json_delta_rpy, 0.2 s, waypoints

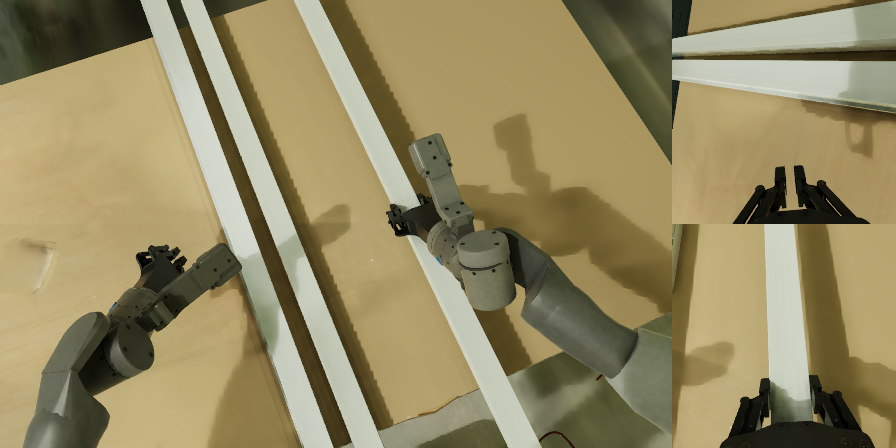R 549 -207 75, 71 0 -71, 0 -100 0, 36. L 594 138 91, 64 -35 -68, -77 -25 -59, 9. Camera 187 58 1008, 37 -15 -92, -38 -93 0

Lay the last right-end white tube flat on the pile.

{"right": {"position": {"x": 2.6, "y": 34.1, "z": 0.1}, "rotation": {"roll": 0.0, "pitch": 0.0, "yaw": 0.4}, "grip": 0.00}, "left": {"position": {"x": 5.5, "y": 13.2, "z": -7.4}, "rotation": {"roll": 4.5, "pitch": -0.9, "yaw": -6.6}, "grip": 0.00}}
